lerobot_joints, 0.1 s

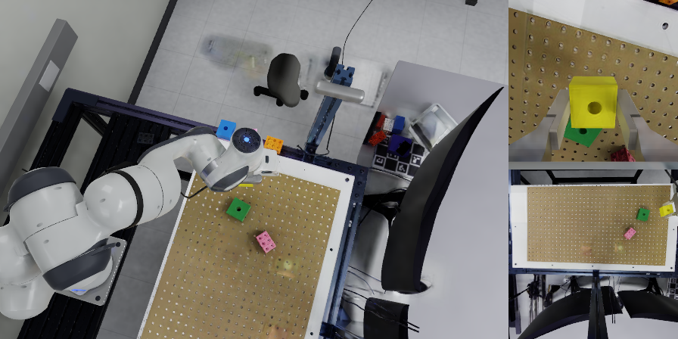R joints 19 25 25 -119 -15 139 -5, 418 402 90, -3 -1 -100, 97 24 -3, 49. Camera 530 105 1236, -8 28 -96, 96 26 0
{"j1.pos": 18.6, "j2.pos": 25.1, "j3.pos": 25.4, "j4.pos": -119.0, "j5.pos": -14.9, "j6.pos": 139.0, "j7.pos": -5.2, "grip.pos": 62}

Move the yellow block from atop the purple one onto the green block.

{"j1.pos": 11.5, "j2.pos": 17.0, "j3.pos": 25.3, "j4.pos": -131.5, "j5.pos": -12.8, "j6.pos": 145.8, "j7.pos": -11.7, "grip.pos": 8}
